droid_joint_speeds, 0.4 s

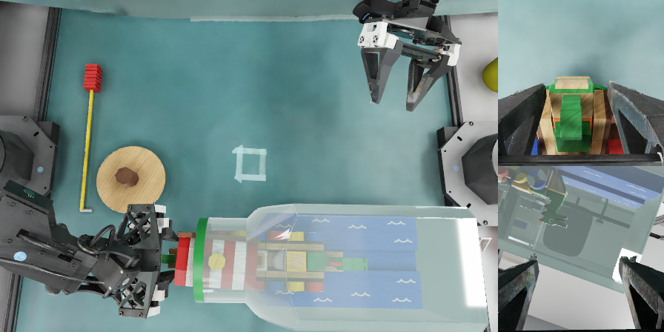R joints -52 7 29 44 102 15, 87 -223 180, -88 18 -44, -1 -93 -36, 60. L joints -29 2 31 11 43 144, -156 128 93, 0 -26 -97, 100 0 0, 45. Camera -126 4 667, 21 -1 -98, 1 -100 1

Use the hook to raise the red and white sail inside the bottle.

[0.00, 0.00, 0.00, 0.00, 0.00, 0.00, 0.07, 0.22, -0.63, 0.38, -0.05, 0.40, -0.83, 0.30]
